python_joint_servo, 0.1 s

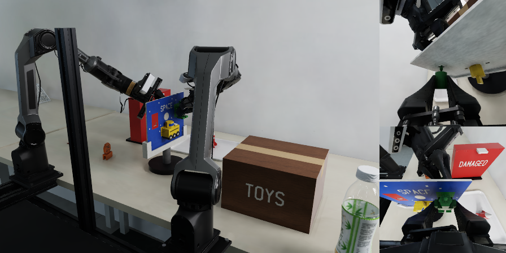R joints 17 114 -87 54 63 -96, 374 -13 197, 1 77 -64, 100 -2 0, 44. L joints -14 99 -54 88 -38 -10, 373 55 200, 45 -76 -47, -70 2 -71, 26. Camera -507 -614 491, 79 52 -31, 55 -84 0
right.servo_j([0.304, 1.997, -1.523, 0.949, 1.101, -1.669])
right.gripper.move(0.044)
left.servo_j([-0.250, 1.724, -0.950, 1.534, -0.665, -0.175])
left.gripper.move(0.026)

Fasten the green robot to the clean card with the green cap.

right.gripper.move(0.000)
left.servo_j([-0.261, 1.724, -0.950, 1.524, -0.655, -0.169])
left.gripper.move(0.000)
